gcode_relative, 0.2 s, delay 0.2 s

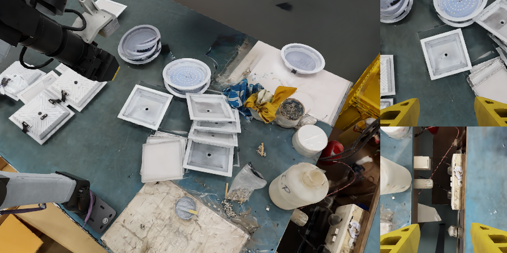R 295 -335 290, 42 3 -91, 5 -100 -1, 46. L 271 363 300, 46 1 -89, 2 -100 0, 49. Camera 95 1 689, 37 26 -89, 57 -82 0

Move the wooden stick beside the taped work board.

T1 G91 G1 X23.0 Y16.8 Z-4.9 A0.4 B0.4 C1.9 S18.9
T2 G91 G1 X2.2 Y19.0 Z-10.9 A2.2 B1.3 C0.7 S43.1
